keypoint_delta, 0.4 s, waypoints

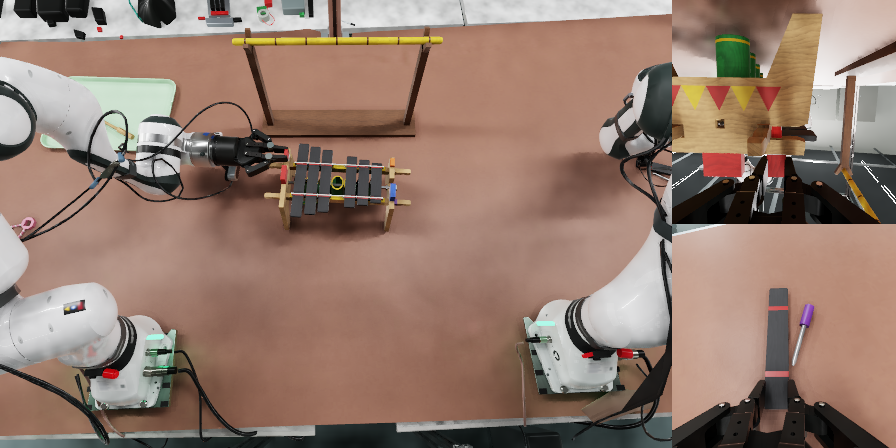R 862 1023 572, 48 86 -16, -29 -1 -96, 26. L -152 890 530, 100 0 -7, 7 0 100, 20. Camera 1039, -2 93 36, 100 2 0

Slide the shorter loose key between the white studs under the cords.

R495466497492500477508500528 L500500500499500480501500519
